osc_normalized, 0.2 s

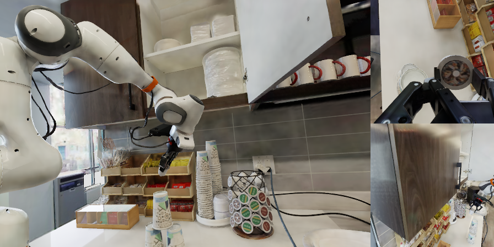R 524 50 353, 0 65 -76, 92 30 25, 47. Camera 7 -603 471, 71 69 8, 70 -71 -9

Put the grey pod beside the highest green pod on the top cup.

[-0.052, 0.045, -0.045, -0.378, 0.006, 0.033, 0.15]
